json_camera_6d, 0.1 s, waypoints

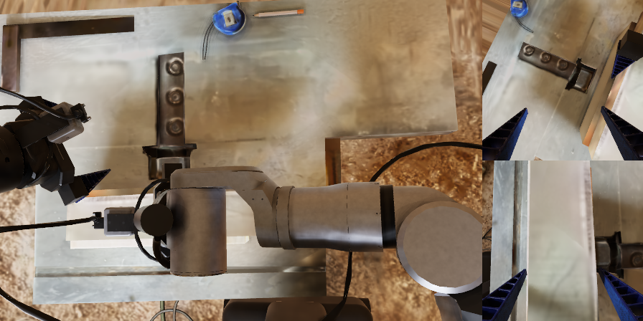R -136 97 785, -37 12 92, -4 -99 11, 102. L -243 -28 720, 49 -19 85, 45 89 -7, 102. Camera 873, -11 -10 -99
{"right": {"position": [-0.136, 0.097, 0.785], "rotation": [-0.928, 0.000, -0.371, -0.044, -0.993, 0.109], "gripper": 0.102}, "left": {"position": [-0.243, -0.028, 0.720], "rotation": [0.744, -0.420, -0.520, 0.455, 0.888, -0.067], "gripper": 0.102}}

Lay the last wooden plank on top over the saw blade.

{"right": {"position": [-0.137, 0.096, 0.774], "rotation": [-0.927, 0.003, -0.376, -0.048, -0.993, 0.111], "gripper": 0.103}, "left": {"position": [-0.243, -0.028, 0.720], "rotation": [0.743, -0.421, -0.520, 0.457, 0.887, -0.065], "gripper": 0.103}}
